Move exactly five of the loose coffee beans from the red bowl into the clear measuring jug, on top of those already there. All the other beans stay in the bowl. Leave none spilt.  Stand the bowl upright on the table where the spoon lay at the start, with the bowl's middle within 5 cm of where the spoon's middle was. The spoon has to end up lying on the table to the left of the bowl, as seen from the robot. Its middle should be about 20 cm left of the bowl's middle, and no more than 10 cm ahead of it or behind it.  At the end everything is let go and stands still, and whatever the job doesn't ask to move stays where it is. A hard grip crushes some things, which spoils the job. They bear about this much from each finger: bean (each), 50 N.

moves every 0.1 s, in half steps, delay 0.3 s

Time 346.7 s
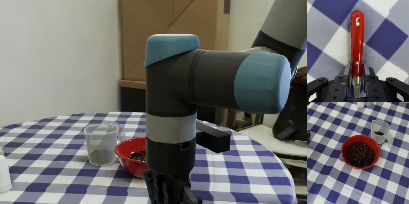C513 R510579377500600500552500415019

R496416512506506503500
R488414543516518504500
R482426568523526507500
R474452607531538511500
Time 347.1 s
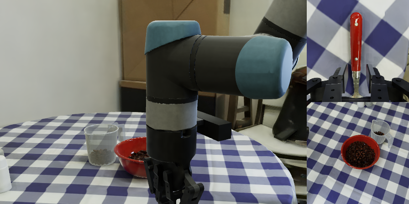C513 R511572377500600500551500414025

R471466627535542511500
R470484639537544509500
R470488637537542509500
R475498618533538509500
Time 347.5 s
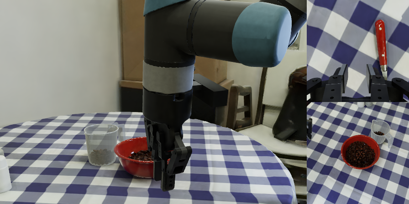C513 R507560391497599516535516408025

R479504602529534508500
R488510565518520505500
R494512544510510503500
R497508518
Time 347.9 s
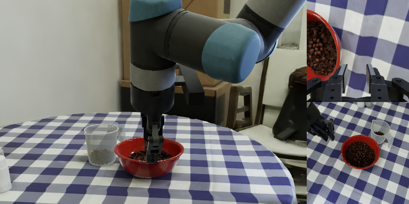C513 R502559414498592538509538408025

R499504510
R499500504
R501502504
R501502504
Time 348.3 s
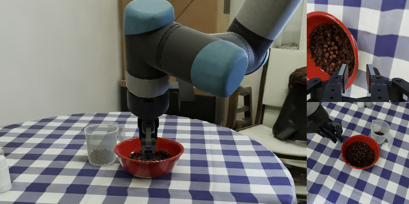C513 R501560420499590544503544410025

hold
hold
hold
R501512506
R503524510
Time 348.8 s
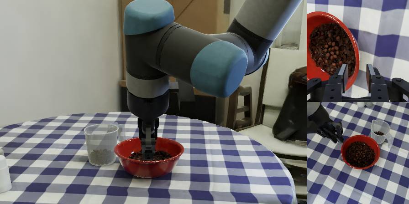C513 R501561421499590544502544410025

R503546521
R502558527
R500552524
R500534516
R499514506
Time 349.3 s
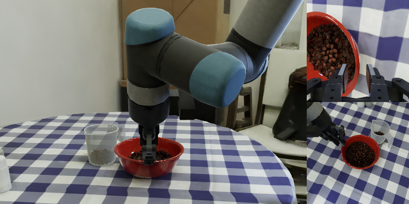C513 R502566424499590544502544410025

R500506502
R498500500498500500475
R498500500498500500475
R500500500500500500477
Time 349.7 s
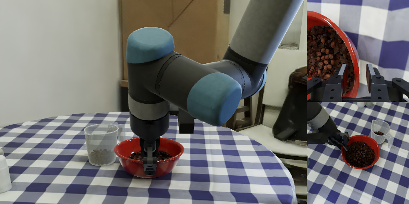C513 R502572426499590544502544410025

R500498500500500500492
R500498500500500500494
R500500500500500500494
R500498500500500500494
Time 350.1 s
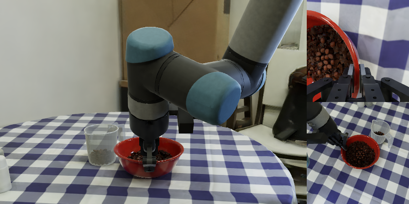C513 R502572426499590544502544410006

R500490498
R500480498
R509470491
R518466485
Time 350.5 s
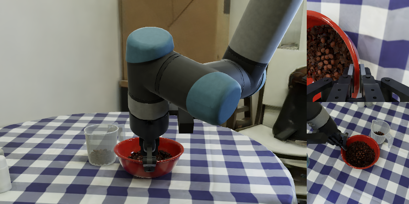C513 R502572426499590543502543410006

R544472464
R560480448
R574490434
R577492432
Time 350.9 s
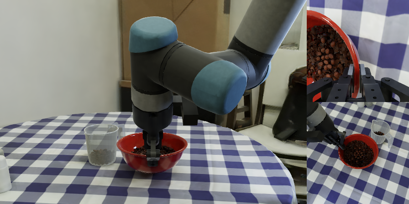C513 R504567424500590543502543410006

R577496432
R576496434
R563506444
R551512453
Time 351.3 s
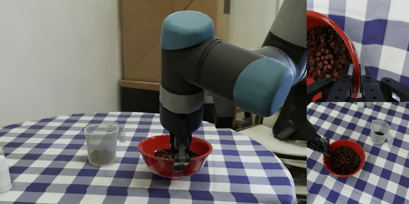C513 R518566413500590543502543410006

R530520472
R519526483
R505524495
R503520496
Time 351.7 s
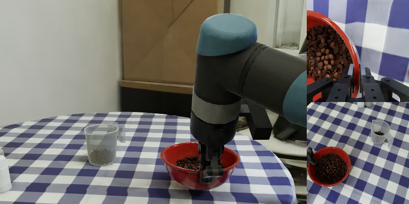C513 R529567403499590543502543410006

R500510500
R500504498
hold
hold
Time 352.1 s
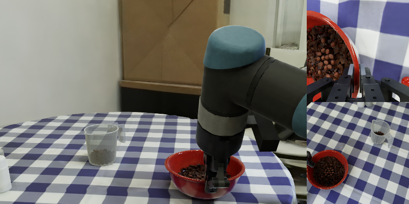C513 R530571402499590543502543410006

hold
R500500500502500500522
R500500500502500500522
R501486492500500500522
R500470484498500500510
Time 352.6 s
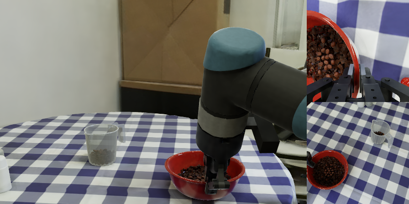C513 R530571402499590543502543410006

R500430472
R499402464
R498390471
R498398484
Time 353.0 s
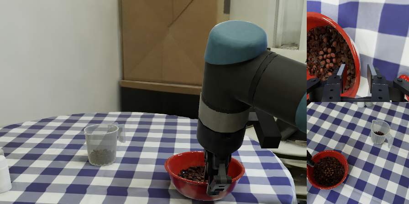C513 R531568400500590543502543410028

R499428496
R498450498
R498478500
R496488499
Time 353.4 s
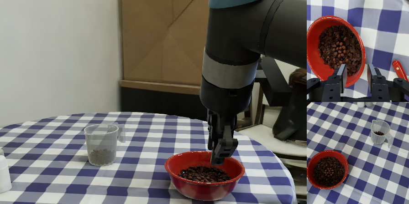C513 R531550395500590543502543410028

R498496502
R498498502
hold
hold
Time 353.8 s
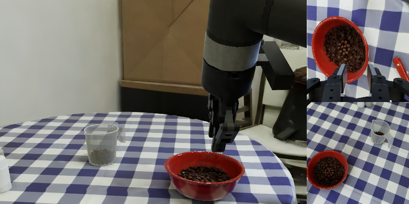C513 R531546395499590543502543410028

hold
hold
hold
hold
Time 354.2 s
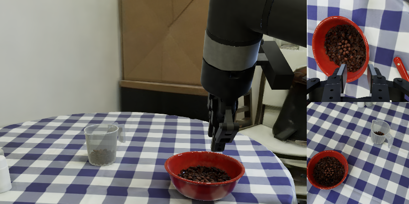C513 R531546395499590543502543410028

hold
hold
hold
hold
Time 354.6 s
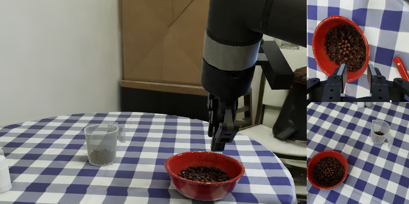C513 R531546395499590543502543410028

hold
hold
hold
hold
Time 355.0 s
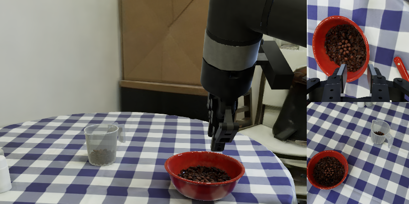C513 R531546395499590543502543410028

done
